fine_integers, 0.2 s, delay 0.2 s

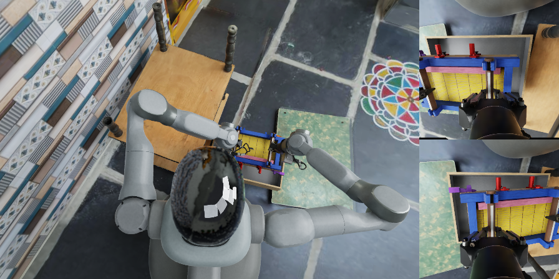R 406 -298 311, 22 17 -96, 14 97 20, 18. L 419 -115 312, 26 -23 -94, 15 97 -20, 19. Camera -41 0 1533, 36 2 -93, 9 -100 2
40606,-29780,31140,2370,29093,2767,1835,41888,-11476,31200,1773,28397,-3133,1871

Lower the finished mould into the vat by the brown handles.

40915,-29330,27598,2334,29045,2744,0,42250,-11141,27642,1643,28371,-3165,0
